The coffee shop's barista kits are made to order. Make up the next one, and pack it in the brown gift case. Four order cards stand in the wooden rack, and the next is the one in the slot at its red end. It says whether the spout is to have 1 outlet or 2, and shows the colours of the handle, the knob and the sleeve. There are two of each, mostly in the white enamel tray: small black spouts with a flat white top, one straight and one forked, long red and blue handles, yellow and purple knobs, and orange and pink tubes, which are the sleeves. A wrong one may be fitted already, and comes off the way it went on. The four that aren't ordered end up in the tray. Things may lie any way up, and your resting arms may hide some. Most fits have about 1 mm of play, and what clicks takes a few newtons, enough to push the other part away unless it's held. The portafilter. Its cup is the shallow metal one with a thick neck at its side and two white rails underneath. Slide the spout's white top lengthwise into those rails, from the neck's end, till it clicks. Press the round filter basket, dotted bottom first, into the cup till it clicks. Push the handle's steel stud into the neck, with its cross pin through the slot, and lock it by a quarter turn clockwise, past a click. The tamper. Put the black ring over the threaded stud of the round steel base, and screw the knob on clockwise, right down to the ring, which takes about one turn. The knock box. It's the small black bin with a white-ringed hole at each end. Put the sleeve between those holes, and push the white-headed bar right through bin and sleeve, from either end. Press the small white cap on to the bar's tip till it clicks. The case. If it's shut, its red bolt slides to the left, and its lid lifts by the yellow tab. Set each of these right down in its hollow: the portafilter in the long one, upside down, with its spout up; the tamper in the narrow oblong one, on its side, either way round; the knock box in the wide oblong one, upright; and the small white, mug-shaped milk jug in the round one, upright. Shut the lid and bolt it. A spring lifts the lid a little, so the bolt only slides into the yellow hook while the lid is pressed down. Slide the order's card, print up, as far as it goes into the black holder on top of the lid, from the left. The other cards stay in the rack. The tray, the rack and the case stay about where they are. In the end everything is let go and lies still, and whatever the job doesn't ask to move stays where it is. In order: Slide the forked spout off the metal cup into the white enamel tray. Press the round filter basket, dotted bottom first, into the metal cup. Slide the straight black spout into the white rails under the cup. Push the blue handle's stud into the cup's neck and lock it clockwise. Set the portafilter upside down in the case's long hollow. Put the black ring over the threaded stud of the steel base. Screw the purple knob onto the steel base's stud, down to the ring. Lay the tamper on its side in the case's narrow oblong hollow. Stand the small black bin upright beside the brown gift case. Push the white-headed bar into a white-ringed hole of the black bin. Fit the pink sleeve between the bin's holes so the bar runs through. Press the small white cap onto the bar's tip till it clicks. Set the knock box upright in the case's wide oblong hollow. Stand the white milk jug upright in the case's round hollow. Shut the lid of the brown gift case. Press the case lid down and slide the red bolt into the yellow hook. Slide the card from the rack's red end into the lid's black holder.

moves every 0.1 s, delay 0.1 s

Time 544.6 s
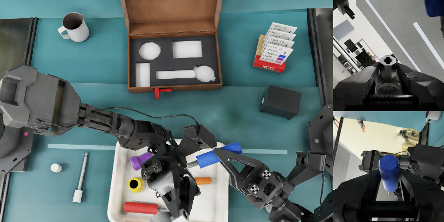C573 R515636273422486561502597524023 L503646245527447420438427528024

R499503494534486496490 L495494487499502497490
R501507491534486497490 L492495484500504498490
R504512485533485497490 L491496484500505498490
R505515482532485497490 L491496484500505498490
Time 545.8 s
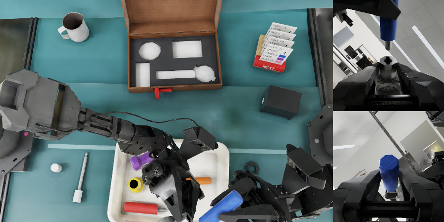C573 R515632247410456495466559573023 L502646242525445420437428529024

R499512520501508496490 L500498501
R499511516501506497490
R500506510501503498490
R500504505
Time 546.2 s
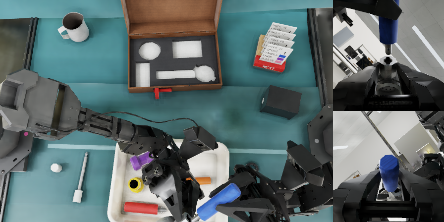C573 R514635252409458500473559576023 L502646242525445420437428529024

R501502502
hold
hold
hold
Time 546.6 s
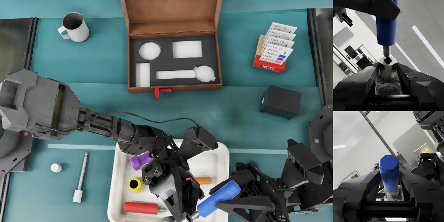C573 R514635252409459500473559576023 L502645242525445420437428529024

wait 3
R501496504499501501490
R502493508
R502495506500501500490
R501498501500499499490
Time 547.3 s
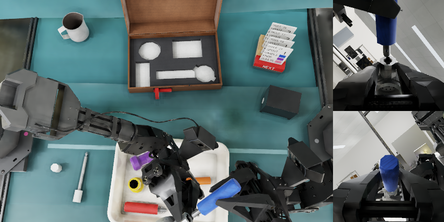C573 R515635254409459501474559576023 L502645242525445420437428529024

R499501496
R498501496
R496502496
R495502495
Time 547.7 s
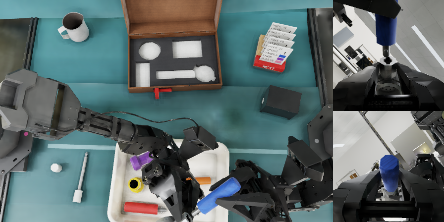C573 R514636254408461500475559577023 L502645242525445420437428529024

R495500494
R496498496
R497497497
R498497497
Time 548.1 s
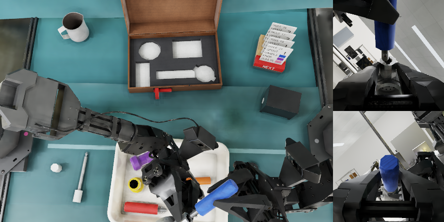C573 R514636253408461500475559577023 L502645242525445420437428529024

R498498498
R498499498
R499499498
hold
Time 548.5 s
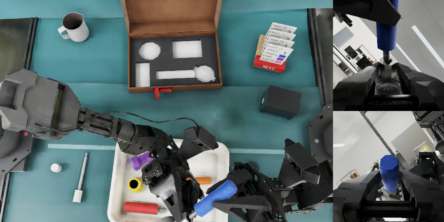C573 R513636252408460500474559576023 L502645242525445420437428529024

hold
hold
R499502498
R497503498
R495504497
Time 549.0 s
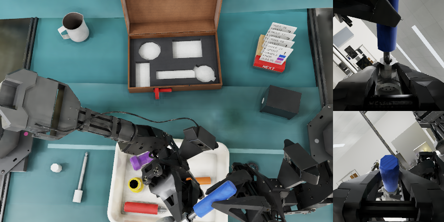C573 R512636252408460500474560576023 L502645242525445420437428529024

R494504496
R494505495
R493506495
R493505495
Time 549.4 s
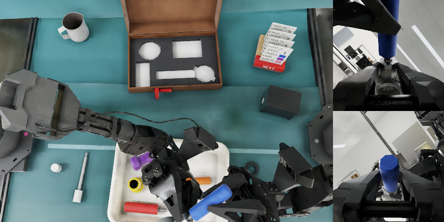C573 R510637250409460500474560576023 L502645242525445420437428529024

R492506495
R494504496
R496502498
R499502499
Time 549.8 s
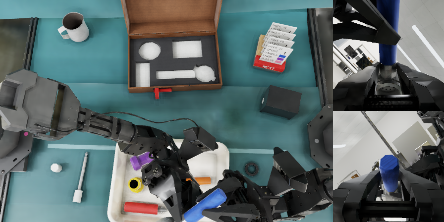C573 R508638249409459500473560576023 L501645241524445420437428530024

hold
L502500502
hold
L502500502
L501501502
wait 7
R504490488498497502490 L496488505501499500490
R509479475495494504490 L490474508501498500490
R508480480489499500490 L491474506507495502490
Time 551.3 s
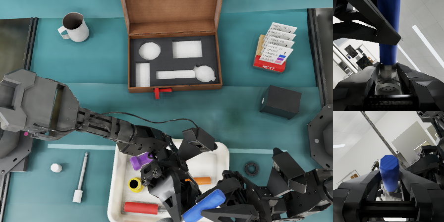C573 R508637249409459502474561575023 L500644242526447419438427528024

R507485483484502495490 L493481504512492505490
R506493484482503490490 L495488501515492508490
R505496486481503489490 L495490500516491508490
R505497489481504489490 L495490499516491507490
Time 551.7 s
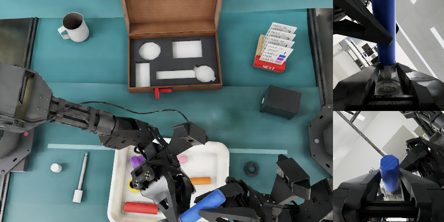C573 R507634249406470518488576564023 L500641241539464415444418509024

R504498491481505489490 L496489498516491507490
R504499492480506488490 L496489496516492507490
R503501493480506488490 L497489494516492507490
R502501495480506488490 L498489492516492507490
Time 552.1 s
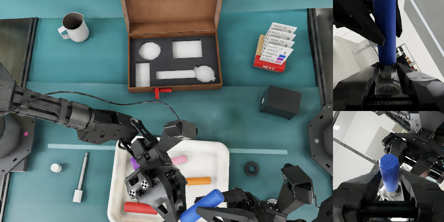C573 R507634249406488532505588547023 L500640241552487416456411486024

R501502497480507488490 L498489491517492507490
R504512502484508486490 L504505500517491510490
R506522506487509485490 L509521508516490512490
R505518506492506490490 L507516507510493508490
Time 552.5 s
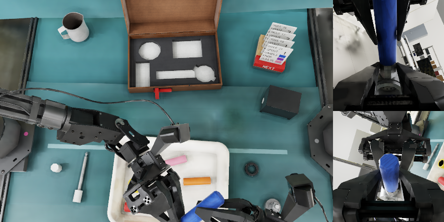C573 R508638249410511541524593529023 L501644241561513422473411464024

R502507503497503495490 L504505504504497503490
L502497501
R500498499 L501495500
R500497499 L501495500
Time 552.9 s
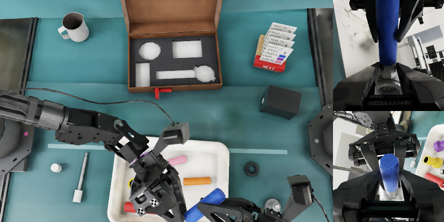C573 R509641250411517543530592525023 L502647242563518424477411460024

R499497500 L501494500
R499497500 L501494500
R500498499 L501495500
L502495500
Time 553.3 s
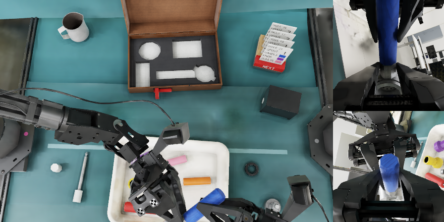C573 R508640250411516543529592525023 L501647242563518424477411460024

L502495500
L501497500
L501497500
L501497500
L501498500
L501498500
L501498500
L501498500
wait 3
R500501500500499500523 L501500501
R500500499500499500523
R500500499500500500519
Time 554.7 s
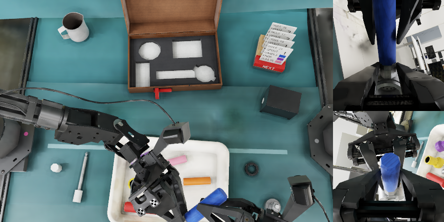C573 R508640249411517542529592525042 L503643243564515425475411461024

L496511497501501503490
L495518496501502504490
L497522499501501505490
R496510492502501500500 L497516497499502502490
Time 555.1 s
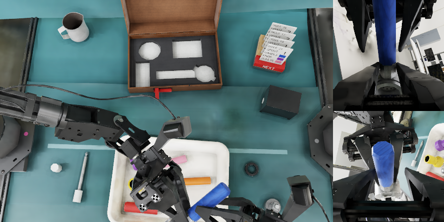C573 R508640249411516543529592526046 L503643243565515425475411461024

R491521484505501498500 L495510494498504500490
R486519481507504502500 L495510495498503500490
R484516481508508505500 L496508497
R494502494507512506500 L498507499
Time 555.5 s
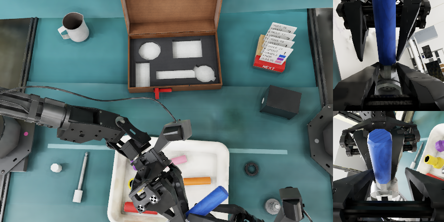C573 R504644245414510549528591531047 L502644241562513422472411463024

R504490507505514506500 L501506501
R505491510503509504500 L503506505
R503494505501504502500 L501507503
R501497501 L499507500
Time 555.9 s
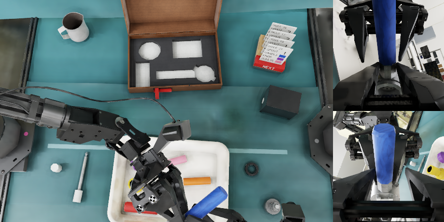C573 R505643246419503559528590533047 L502643242563512423473411464024

L499508499
R500499501500501501460 L499506499
R500498501500501501460 L499505499
R500498500499500501467 L499503499
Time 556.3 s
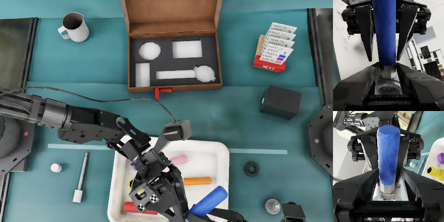C573 R505642246419503559527590533024 L502645242563512423473411464024

R500500501499500500478 L498502498
R500500501499500500478 L498502498
R500500501499500500478 L498501499
L498501499
hold
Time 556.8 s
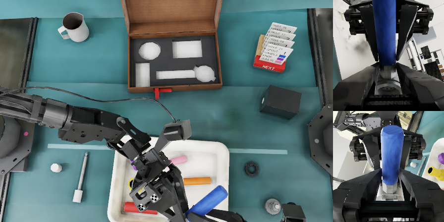C573 R504642246419503559527590533024 L502645242563512423474411464024

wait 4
R501498500
hold
L500500499500500500521
L500500499500500500521
L500500499500501500517
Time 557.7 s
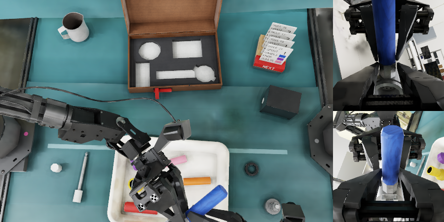C573 R505643247420504559528591532024 L502645242562512423474410464042

hold
L498496513500497500500
L496493527500494500500
L490490534500494500500
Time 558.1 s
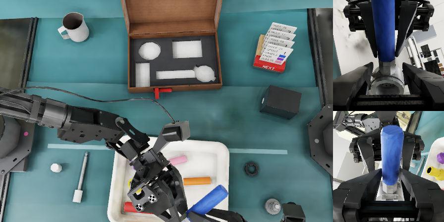C573 R505643247420504559528591532024 L500645244563513423474410464044

L485490538500496499500
L484494522500500499500
L484499506500504500500
L490500499500504501500
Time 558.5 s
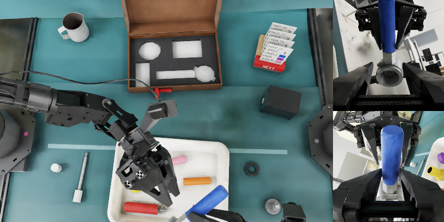C573 R505642246419503559527591532024 L495644252564513424474411463044

L496499500
L499498501
L500497501
L501497502
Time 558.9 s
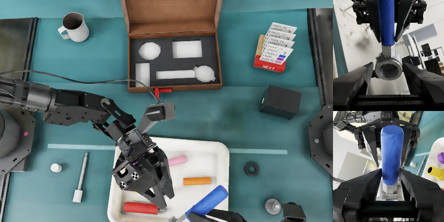C573 R505642246419503559527591532024 L494644251561514422474411463044

L501497502
L500497502
L501497502
R516481491497496502490 L501499502
R532463480494491505490 L501500502
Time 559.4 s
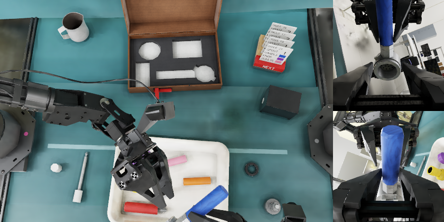C573 R506641246419503558526591532024 L494644251561513422474411464044

R534456496493499505490 L501500502
R527460519493510503490
R512473545488523504490
R501481556483530507490
